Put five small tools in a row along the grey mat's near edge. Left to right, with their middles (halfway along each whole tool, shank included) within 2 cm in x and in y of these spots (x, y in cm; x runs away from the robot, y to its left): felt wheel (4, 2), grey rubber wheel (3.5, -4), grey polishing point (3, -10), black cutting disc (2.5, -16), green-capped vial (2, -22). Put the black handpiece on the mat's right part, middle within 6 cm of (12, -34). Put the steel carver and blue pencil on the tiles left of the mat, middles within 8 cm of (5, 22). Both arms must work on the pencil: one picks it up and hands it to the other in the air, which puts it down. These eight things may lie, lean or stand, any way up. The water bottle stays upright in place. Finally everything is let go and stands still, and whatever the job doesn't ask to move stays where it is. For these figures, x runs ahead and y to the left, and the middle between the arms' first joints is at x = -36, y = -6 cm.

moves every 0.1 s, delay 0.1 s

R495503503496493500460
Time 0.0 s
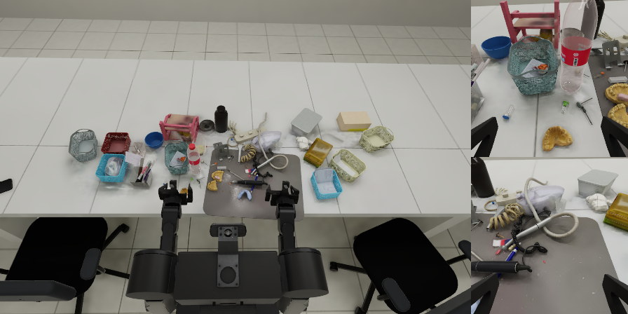C555 R555770397503537593600501497099e565780281 L438768398500535594600503498099e425780281

R491508506492486500460 L499502499
R493506511492483497461 L499502499
R493507512491483496482
R491509510491483496500
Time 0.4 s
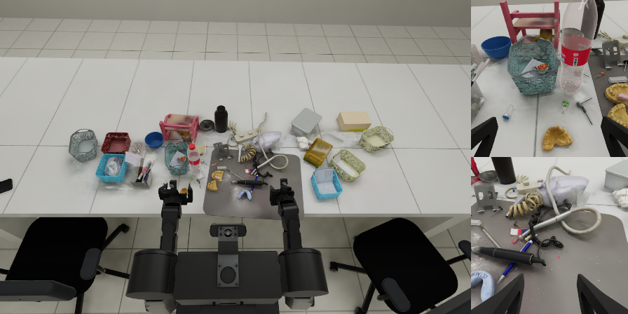C555 R550772398484546587598501517048e572778285 L438768398500535594600503498099e425780281

R492510510491484496500
R493510510491484496500
R493510511491484495500
R494510511491484494500
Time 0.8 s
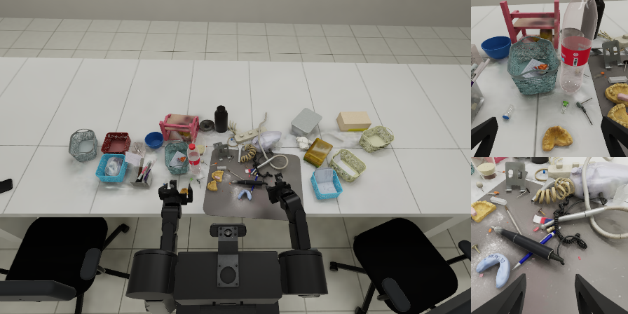C555 R544774401465557575591501542046e583773294 L438768398500535594600503498099e425780281

R493510511491484494500
R494511511492484494500
R494511511492484494500
R495512511491484492500
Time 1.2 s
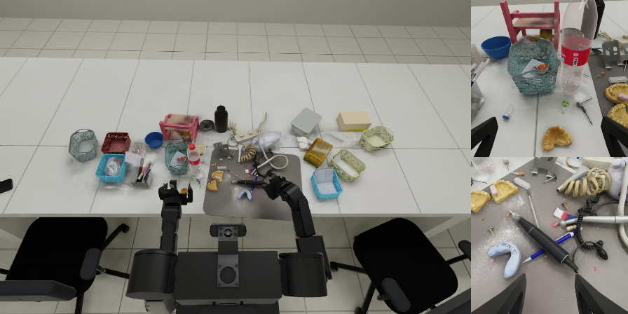C555 R539777403452566558577500564046e589767307 L438768398500535594600503498099e425780281

R494511512492484492500
R494510512493484492500
R495511511493484492500
R496511511493484491500
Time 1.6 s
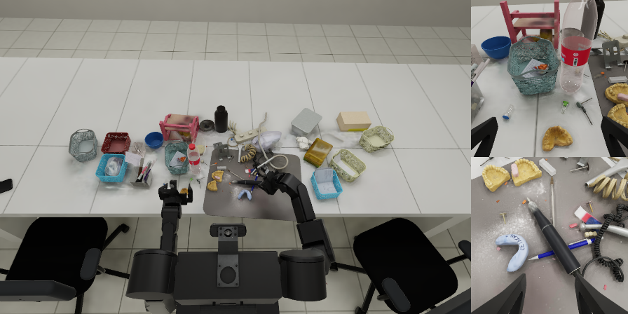C555 R534779406447576538558500581046e592760320 L438768398500535594600503498099e425780281

R496511511494485490500
R493510511495485490500
R489510510495484491500
R486512511495484492500e490473539
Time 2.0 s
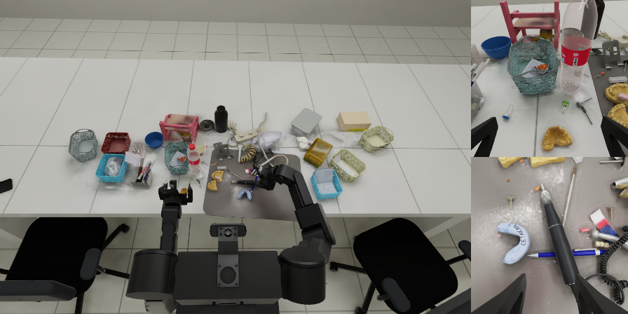C555 R531783409451585521537498593046e592752334 L438768398500535594600503498099e425780281

R486512512496485492500e488473537
R495510508497491493500
R496511507498496496500
R496513503498497497500
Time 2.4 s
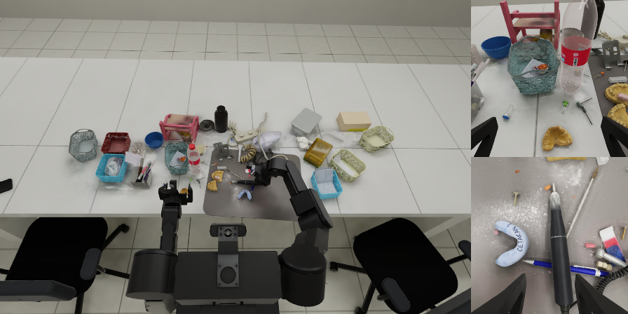C555 R527786412456589509518499598046e588744346 L438768398500535594600503498099e425780281

R496511504498498498500
R495506506500497498500
R496506506499498498500
R496507505499498498500
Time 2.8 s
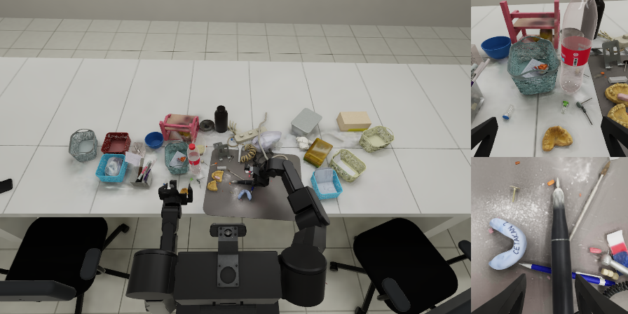C555 R526790413458590507515500599046e585743348 L438768398500535594600503498099e425780281

R496507505499498498500
R497505504
R498502503
R499500502
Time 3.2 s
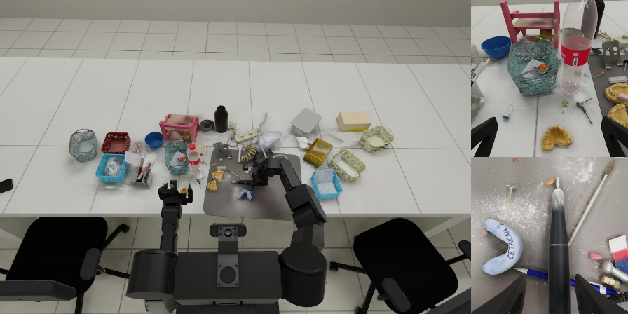C555 R525792414459591505513500599046e583742350 L438768398500535594600503498099e425780281

hold
hold
hold
hold
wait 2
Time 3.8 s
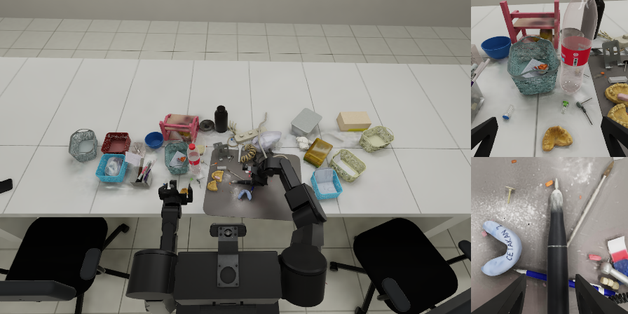C555 R525792415459591505513500599046e583742350 L438768398500535594600503498099e425780281

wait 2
R498506502
R495512503
R495509501
R497508501
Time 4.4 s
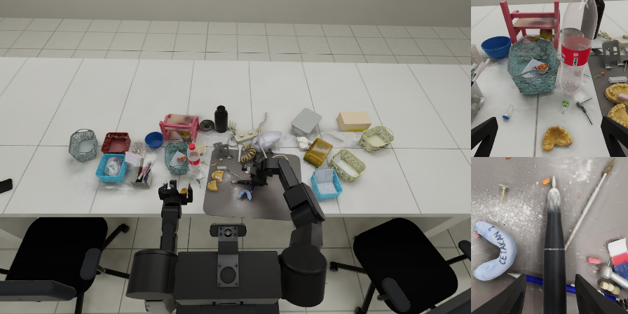C555 R523795415460591505512500599046e581742351 L438768398500535594600503498099e425780281

R498508502
R498509502
R497508501
R498504501
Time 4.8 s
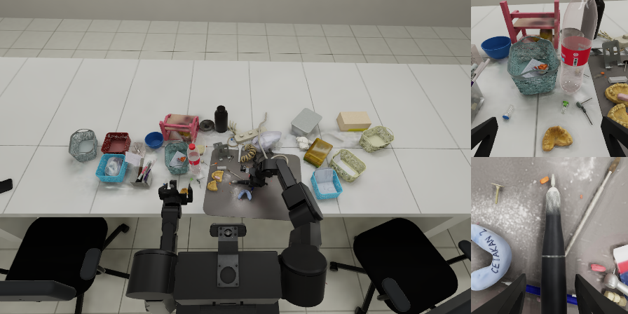C555 R523798416460591505513500599046e579742352 L438768398500535594600503498099e425780281

R499504502
R498506502
R498506502
R499504500
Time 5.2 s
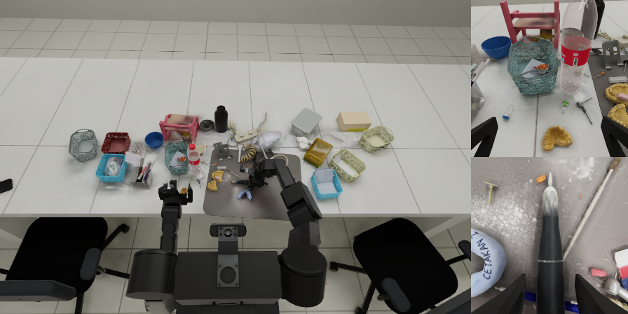C555 R522800417460591505512500599046e578742353 L438768398500535594600503498099e425780281

hold
hold
hold
R500499500500499500460
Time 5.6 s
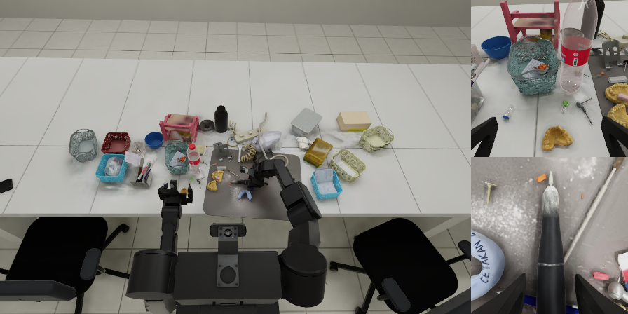C555 R522800417460591505512500599046e578742353 L438768398500535594600503498099e425780281

R500500500500499500460
R501500501501500500467
R500500500500500500476
R500500500500500500476
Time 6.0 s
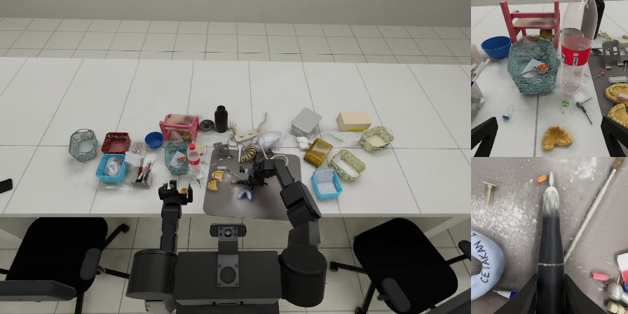C555 R522800417459591505512500599024e578741353 L438768398500535594600503498099e425780281

R500500500500500500476
R502492499
R504484497
R505478495
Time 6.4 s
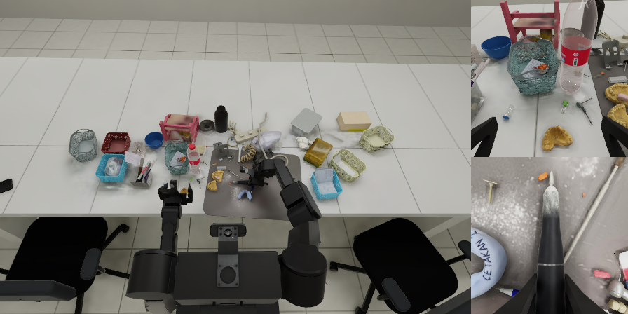C555 R522799416461592503512501599024e578741353 L438768398500535594600503498099e425780281

R507475494502500502490
R506486495
R503497496
R501501497
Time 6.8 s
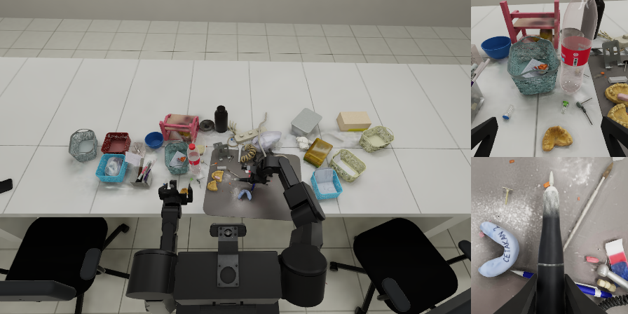C555 R524792415460592504512500599024e581741351 L438768398500535594600503498099e425780281

hold
hold
hold
hold
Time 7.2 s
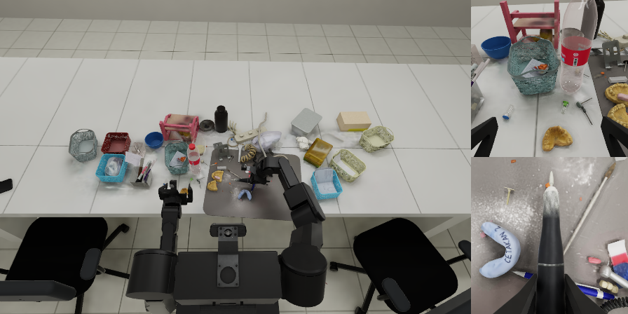C555 R524792415460592504511500599024e581742351 L438768398500535594600503498099e425780281

hold
hold
hold
hold
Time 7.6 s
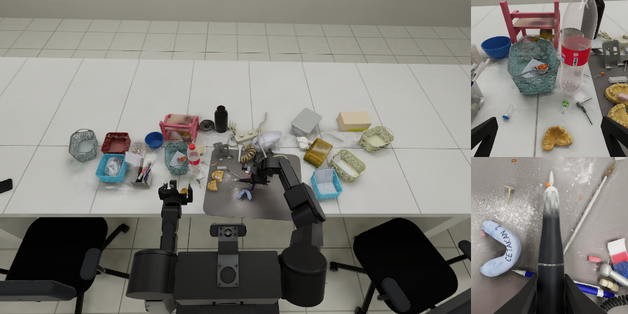C555 R524792415460591505512500599024e583742350 L438768398500535594600503498099e425780281

hold
R514500497500497501490
R527501494501495502490
R541501496500495501490
R543499495499495502490
R537500497499496502490
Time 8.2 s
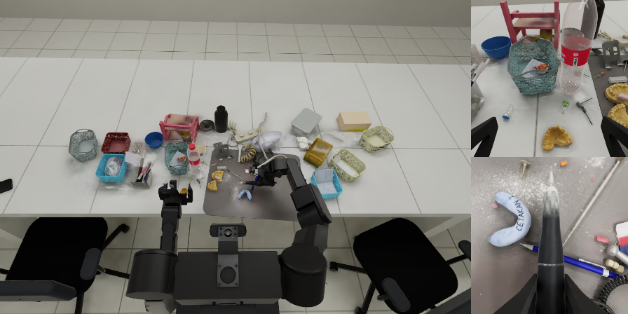C555 R534792411456590501502499600024e588739348 L438768398500535594600503498099e425780281

R537497499500496502490e522476501
R538494499500496502490e523470503
R545495498500494498490
R526496500
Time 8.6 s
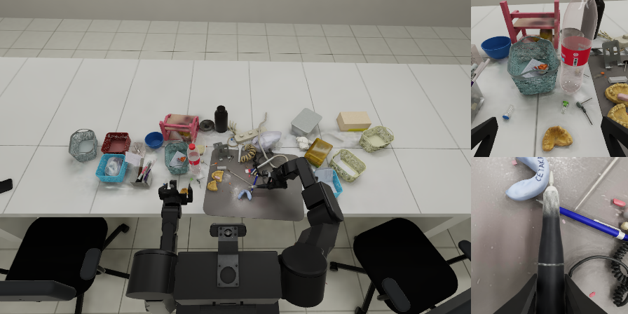C555 R548793408453588497494500600024e596733348 L438768398500535594600503498099e425780281

R522497499500496500490
R524496498500494503490e513463509
R536495498501494499490e516456509
R531494501501497495490
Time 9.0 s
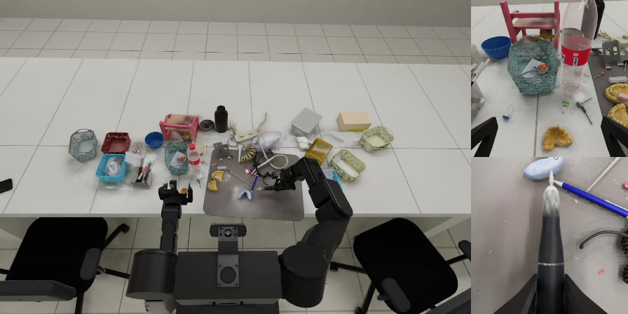C555 R557794406448585493487500599024e601725348 L438768398500535594600503498099e425780281

R516503500500498498490
R503509500500497502490
R511512500499497498490
R510507503
